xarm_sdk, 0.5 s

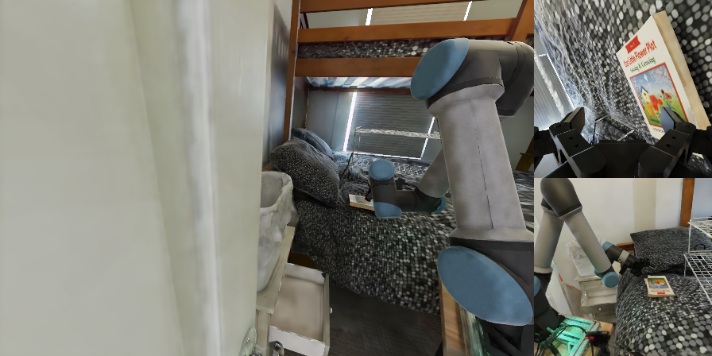R 396 -423 113, 12 -83 -55, 24 56 -79, 85. Camera 260 558 456, 59 -73 -34, -77 -63 4
arm.set_servo_cartesian([396.0, -422.9, 112.9, -124.8, 15.6, 177.8])
arm.set_gripper_position(847)

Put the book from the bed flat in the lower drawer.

arm.set_servo_cartesian([388.4, -404.0, 107.4, -117.6, 9.3, 187.7])
arm.set_gripper_position(850)
